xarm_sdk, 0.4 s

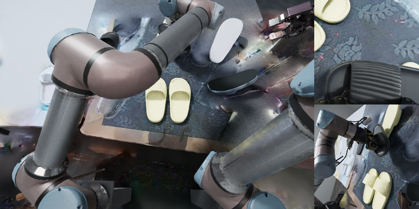R 561 -363 352, 9 82 -56, 24 -57 -79, 87. L 760 -74 135, 6 5 -100, 81 59 8, 69. Camera 67 13 760, 44 2 -90, 2 -100 -1
right.set_servo_cartesian([560.6, -362.8, 351.7, -125.5, -14.3, 3.5])
right.set_gripper_position(846)
left.set_servo_cartesian([760.1, -73.8, 134.9, 175.7, -0.2, 125.9])
left.set_gripper_position(671)

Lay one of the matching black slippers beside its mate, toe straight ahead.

right.set_gripper_position(850)
left.set_servo_cartesian([803.9, 48.5, 126.7, 175.5, 0.0, 177.1])
left.set_gripper_position(290)
